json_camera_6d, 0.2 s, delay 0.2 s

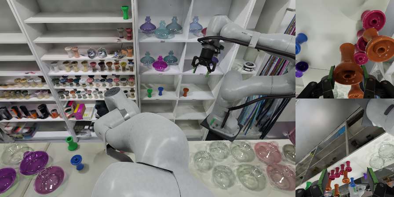R 336 -152 1060, -17 88 44, 79 39 -47, 80. L -75 218 880, 18 72 67, -22 -63 74, 55. Camera 1136, 0 -76 -65
{"right": {"position": [0.336, -0.152, 1.060], "rotation": [0.586, -0.267, 0.765, 0.792, 0.388, -0.471], "gripper": 0.080}, "left": {"position": [-0.075, 0.218, 0.880], "rotation": [-0.957, 0.287, -0.045, -0.224, -0.632, 0.742], "gripper": 0.055}}

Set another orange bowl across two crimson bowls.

{"right": {"position": [0.373, -0.165, 1.119], "rotation": [0.674, -0.098, 0.732, 0.678, 0.475, -0.561], "gripper": 0.080}, "left": {"position": [-0.056, 0.184, 0.917], "rotation": [-0.909, 0.413, -0.056, -0.326, -0.620, 0.714], "gripper": 0.015}}
